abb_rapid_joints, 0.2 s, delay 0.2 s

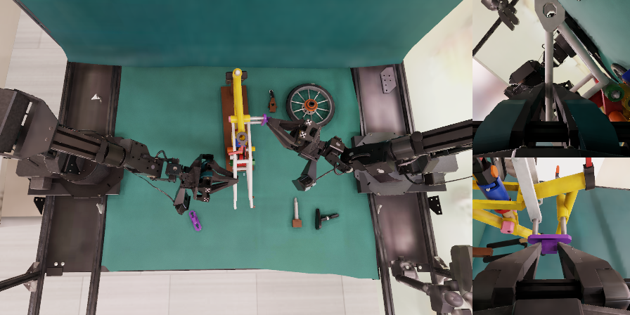R joints 6 -5 59 38 -64 -116, 66 -73 232, 44 89 6, -12 -1 99, 19. L joints -9 8 53 -2 -51 136, -64 20 149, -12 -98 -16, 71 3 -70, 7. Camera -150 25 793, 22 -2 -97, 0 -100 2
T_ROB_R: MoveAbsJ [6.0,-4.9,59.4,37.7,-64.2,-116.0], vmax, fine, tool0;
T_ROB_R: g_MoveTo 19.2;
T_ROB_L: MoveAbsJ [-9.3,8.0,52.8,-2.4,-51.5,135.6], vmax, fine, tool0;
T_ROB_L: g_MoveTo 6.7;

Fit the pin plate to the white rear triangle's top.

T_ROB_R: MoveAbsJ [5.7,-3.3,57.4,37.7,-63.9,-116.8], vmax, fine, tool0;
T_ROB_R: g_MoveTo 0.0;
T_ROB_L: g_MoveTo 0.0;
